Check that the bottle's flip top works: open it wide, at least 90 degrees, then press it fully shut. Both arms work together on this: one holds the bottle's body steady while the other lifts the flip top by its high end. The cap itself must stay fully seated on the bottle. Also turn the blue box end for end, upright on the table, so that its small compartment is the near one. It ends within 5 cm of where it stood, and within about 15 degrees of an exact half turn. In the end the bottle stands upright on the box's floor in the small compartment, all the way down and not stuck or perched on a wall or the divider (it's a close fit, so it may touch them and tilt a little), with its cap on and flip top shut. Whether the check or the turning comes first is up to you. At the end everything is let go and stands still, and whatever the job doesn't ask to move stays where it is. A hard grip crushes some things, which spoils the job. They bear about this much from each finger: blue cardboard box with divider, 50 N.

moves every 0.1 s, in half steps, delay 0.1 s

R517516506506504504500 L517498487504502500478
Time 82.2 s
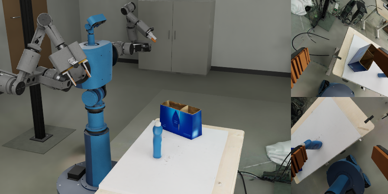C520 R432609595551584483423536447068 L518606824571564471500458409068

R533534514512506509500 L534494477511504502477
R557556522520508514500 L558494455521508505492
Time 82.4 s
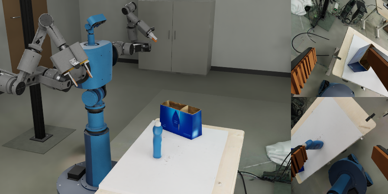C520 R434610595550585485422537450068 L520606822571564471499460408051

R577574529528510518500 L576496440527510505500
R585586533531512521500 L584510427527514505500
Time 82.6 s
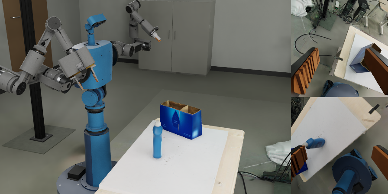C520 R441616598546588491418538457068 L528605817569568474497467406047

R590588535533514520500 L587520417527516505500
R592590536534514522500 L578536412525518506500
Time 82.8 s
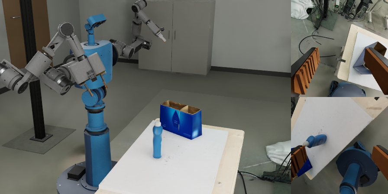C520 R451625601540592500413538467068 L537606809567571477492476403047

R590590537534514522500 L569546411524520506500
R588590538533514520500 L561556410521520505500
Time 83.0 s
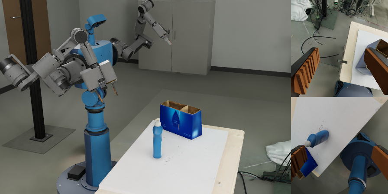C520 R461634604534594510409535478068 L545610800564574479486484402047

R591592539534512522500 L553566406519522506500
R592592541534512522500 L543574408517522506500
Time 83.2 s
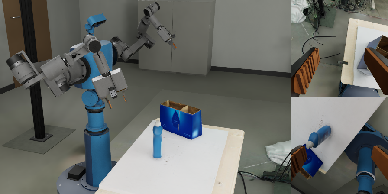C520 R472643608528594520406531488068 L552616790561577479479490403047

R589592540535514521500 L536578406515522505500
R588590542535514519500 L526584409513524506500
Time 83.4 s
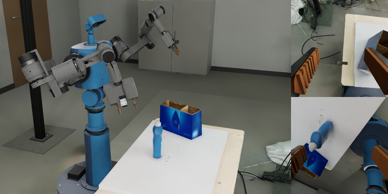C520 R482652611523592531403525497068 L556623780557579479471495404047

R589590544535514519500 L518588410513524506500
R584586544533512520500 L508592412511524507500
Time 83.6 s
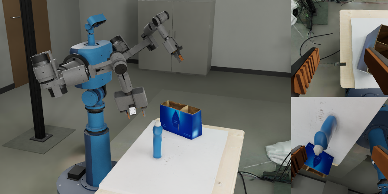C520 R492661614520589542402519507068 L559632770554581477463498407047

R580582543530510519500 L501594410509524507500
R566568540527508516500 L492594414507522508500
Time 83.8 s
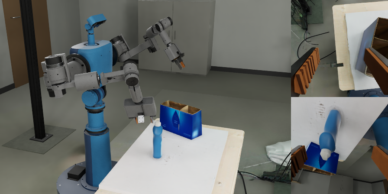C520 R501669617517584551402511514068 L560642761550583475455500411047

R554556536522506513500 L482596415507522508500
R536540527516504509500 L478590423505522507500
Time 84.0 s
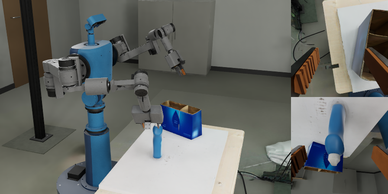C520 R508676620515580558402505519068 L559652752545585473448501414047

R522526524510500505500 L476582430503520508500
R508514516505498502500 L477568442504518505500
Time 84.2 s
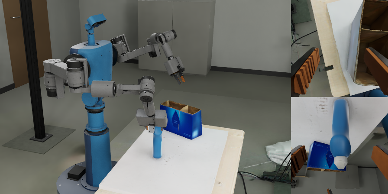C520 R512679621515578561402502521068 L557661744541586471442500419047

R498506511 L481554454504514505500
R497504510 L488540466501510504500
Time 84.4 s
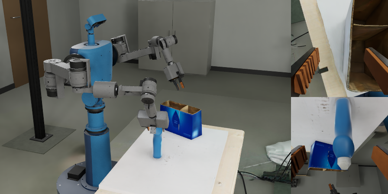C520 R513680622515577562402501521068 L556667738538588470437500422047

R497504510 L490526478501508502500
R497502510 L492514490
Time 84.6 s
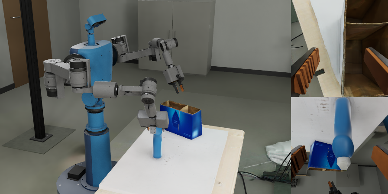C520 R513680622515577562402501521068 L555671735536588468435499424047

R496502508 L494506496
R498502507
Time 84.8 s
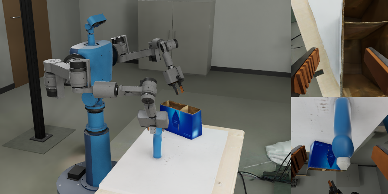C520 R513680622514577562402501521068 L554672735535588468434499425047

R500502504
hold
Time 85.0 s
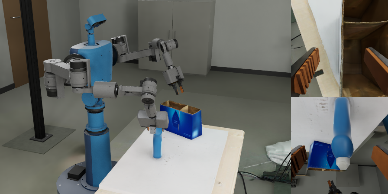C520 R513680622514577563402501521068 L554672735535588468434499425047

hold
hold
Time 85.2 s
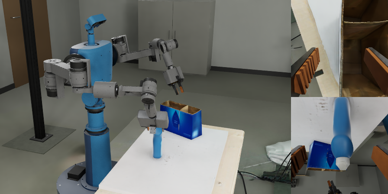C520 R513680623514577563402501521068 L554672734535588468434499425047

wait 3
R500514513 L503522497500500500495
R503530526500496500500 L504544494500500500495
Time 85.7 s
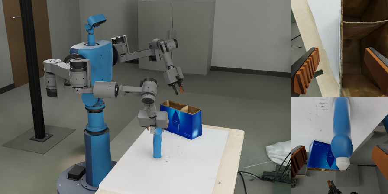C520 R513681623514577563402501520068 L554673734535588468434499425046

R504550541500494500500 L505556492500500500490
R505562554500494500500 L509562488500500500490
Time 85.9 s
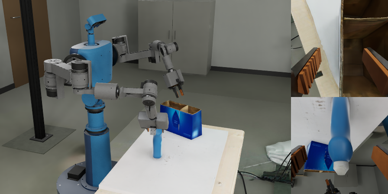C520 R513685627512577563402501519068 L555678734535588468434500425041

R503562554500494500500 L512560487500500500493
R505558549 L514554486500500500495
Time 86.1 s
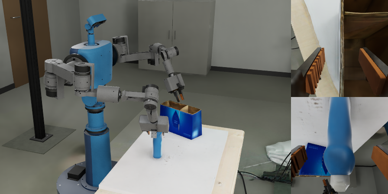C520 R514691632511577563401501517068 L556685732535588468434500425034

R506552545 L511540490
R504548541 L507530491
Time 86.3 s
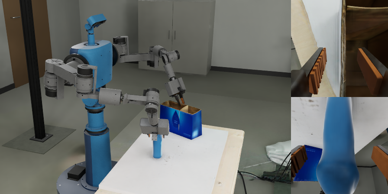C520 R515697637511577563401501516068 L557690731535588468434499425032

R504534528 L502516495
R502522518
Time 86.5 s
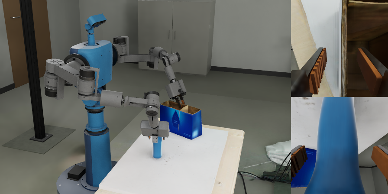C520 R515702641510577563401501515068 L558693730535588468434499425032

R499512509501498502495 L500500500500502500495
R499504503501498502495 L500500500500500500495
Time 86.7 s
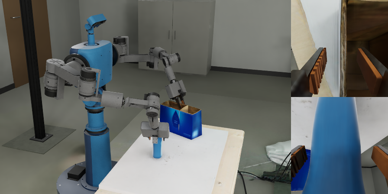C520 R515704643510577563401501515067 L558693730535588468434499425030

R501500502500500500490 L500500500500500500490
R500500500500500500490 L501500502500500500490
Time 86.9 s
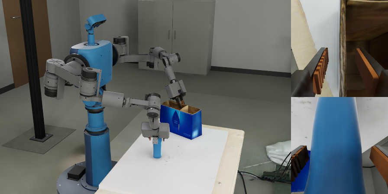C520 R515704643510577563401500515062 L558693730535588468433499425026

R499500498500500500490 L500500500500500500490
R502500499500502500490 L500500500500500500490
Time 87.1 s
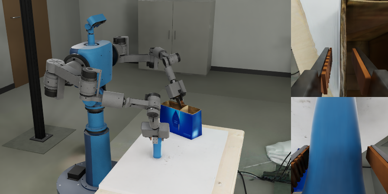C520 R515704643510577563401500514054 L558693730535588468434499425018

R500500500500500500490 L500500500500500500492
R500500500500500500490 L500500500500500500494
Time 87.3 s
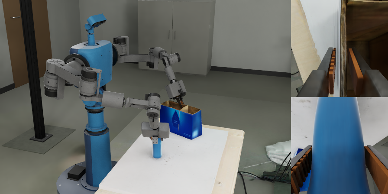C520 R515704643510577563401500515049 L558693730535588468434499425011

R500500500500500500490 L500500500500500500495
R500500500500500500495 L500500500500500500495
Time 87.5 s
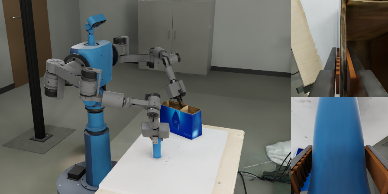C520 R515704643510577564401500515048 L558693730535588468433500425005

R500500500500500500495
R500500500500500500495
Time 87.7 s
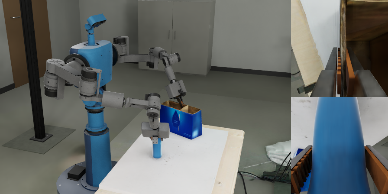C520 R515704643510577564401500515048 L558693730535588468433500426004

R500500500500500500505
L500500500500500500505
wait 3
L497482503500494500500
L493464505500486500500
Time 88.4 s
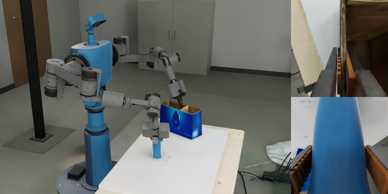C520 R515704643510577564401500515048 L558692730536588469434500425004

L481474511502464499500
L468492518502444499500
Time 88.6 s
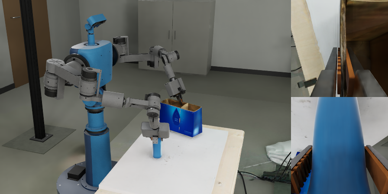C520 R515704643510577564401500515048 L557689731538588472442499418004

L462500518500436500500
L461500516502434499500
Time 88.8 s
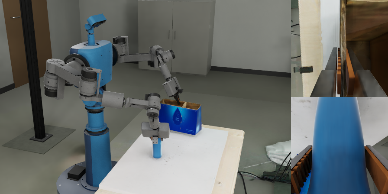C520 R515704643510577564401500515048 L553689734543589482463499407004

L459500511502432499500
L460500506502432499500
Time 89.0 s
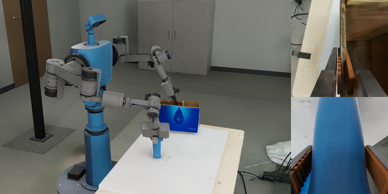C520 R515704643510577564401500515048 L549689735546589494489499401004

L462498501502436499500
L467498497502440499500
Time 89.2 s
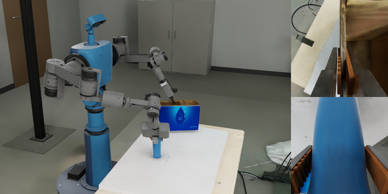C520 R515704643510577564401500515048 L545689736546589507516499401004

L473500495500450500500
L477500496500460500500
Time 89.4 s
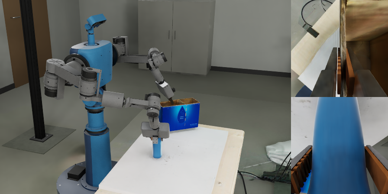C520 R515704643510577564401500515048 L542689736544588516537499407004

L486500497500472500500
L490500497501482502500
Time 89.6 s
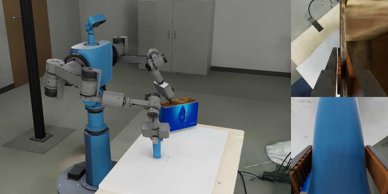C520 R515704643510577564401500515048 L540688735541588522549499413004

L496500500501490502500
hold
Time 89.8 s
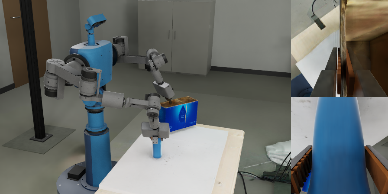C520 R515704643510577564401500515048 L539688735540588525554499416004

hold
hold
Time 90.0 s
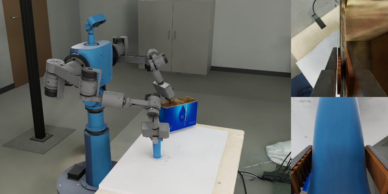C520 R515704643510577564401500515048 L539688735539589525554499416004

L500510500
L500520500
L500520500
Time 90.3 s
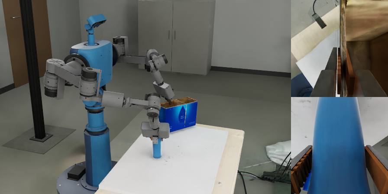C520 R515704643510577564401500515048 L539690735539589525555500416004

L500518500
L500510500
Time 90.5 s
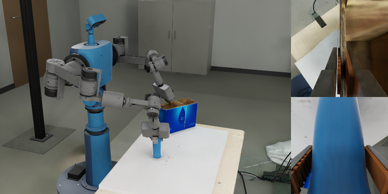C520 R515704643510577564401500515048 L539692735539589525555500416004

hold
L500500500500500500517
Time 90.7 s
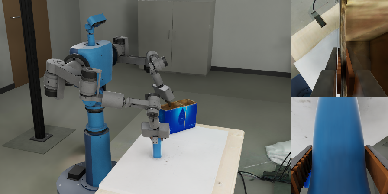C520 R515704643510577564401500515048 L539693735539589525555500416004

L500500500500500500517
L500500500500500500505
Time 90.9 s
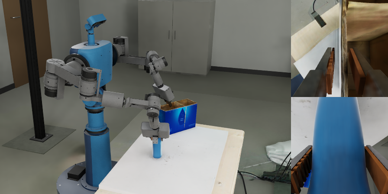C520 R515704643510577564401500515048 L539693735539589525555500416018

hold
hold
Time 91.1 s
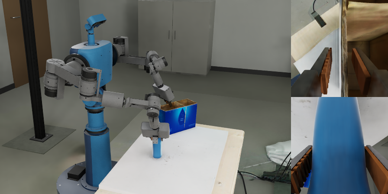C520 R515704643510577564401500515048 L539693735539589525555500416020

hold
L499500498493500509500
L497500499486500520500
L498500501476500539500
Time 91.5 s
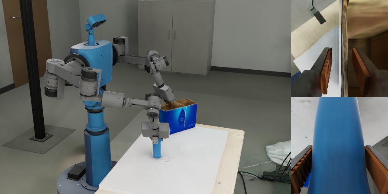C520 R515704643510577564401500515048 L538693735534591522555500416020

L497502499467500550500
L500500500465498551500
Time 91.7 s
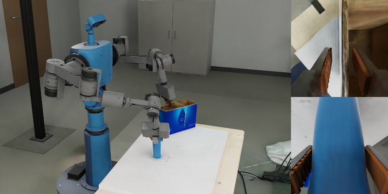C520 R515704643510577564401500515048 L538693735519597512554500416020

L497500497466498553500
L499500498472496545500
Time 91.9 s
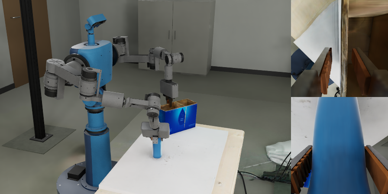C520 R515704643510577564401500515048 L538693734500600500554500416020

L500500500477496536500
L497500499484500525500
